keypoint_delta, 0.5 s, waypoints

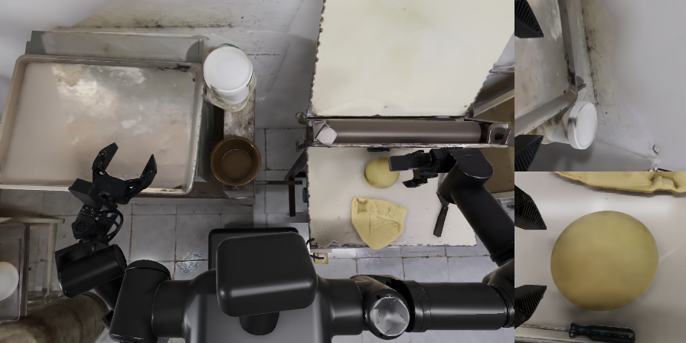R 560 1020 181, 9 100 1, -2 -1 100, 65. L -316 771 209, 27 28 92, 96 1 -29, 103. Camera 1068, 2 98 18, 100 -2 0

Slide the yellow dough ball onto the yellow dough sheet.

R476520505500499503498501494
